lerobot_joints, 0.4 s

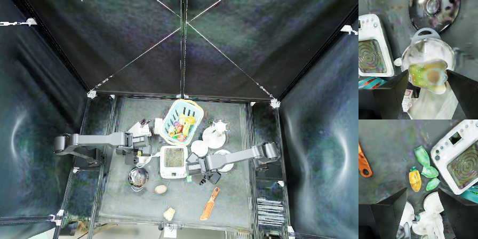R joints 3 98 80 -65 7 -42, -48 -125 115, 9 14 -99, 59 79 17, 51. L joints 16 77 57 -60 1 101, 33 210 105, 0 -18 -98, 6 98 -17, 59. Camera -264 -28 1331, 38 2 -93, 3 -100 -1
{"right_j1.pos": 3.1, "right_j2.pos": 98.5, "right_j3.pos": 80.4, "right_j4.pos": -64.9, "right_j5.pos": 6.8, "right_j6.pos": -42.2, "right_grip.pos": 59, "left_j1.pos": 16.1, "left_j2.pos": 76.9, "left_j3.pos": 57.1, "left_j4.pos": -60.0, "left_j5.pos": 1.2, "left_j6.pos": 101.3, "left_grip.pos": 68}

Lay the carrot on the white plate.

{"right_j1.pos": 5.0, "right_j2.pos": 104.8, "right_j3.pos": 79.3, "right_j4.pos": -64.4, "right_j5.pos": 11.0, "right_j6.pos": -47.9, "right_grip.pos": 59, "left_j1.pos": 15.9, "left_j2.pos": 76.6, "left_j3.pos": 54.2, "left_j4.pos": -56.9, "left_j5.pos": 0.6, "left_j6.pos": 100.9, "left_grip.pos": 50}
